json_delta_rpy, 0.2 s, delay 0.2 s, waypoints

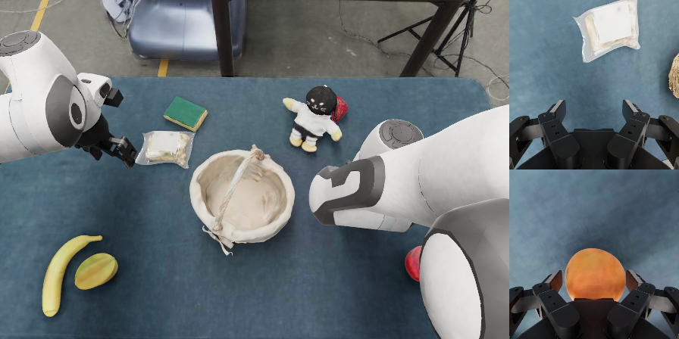R 408 -245 37, 1 0 -100, -89 46 -1, 85. L 458 305 144, -9 -8 -99, -27 -96 10, 76. Camera 120 -20 859, 41 1 -91, 2 -100 -1

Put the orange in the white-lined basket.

{"right": {"position": {"x": -1.1, "y": 0.5, "z": -0.8}, "rotation": {"roll": 0.1, "pitch": 0.2, "yaw": 0.3}}, "left": {"position": {"x": 139.3, "y": -24.5, "z": -28.1}, "rotation": {"roll": 3.4, "pitch": -2.3, "yaw": 11.2}}}
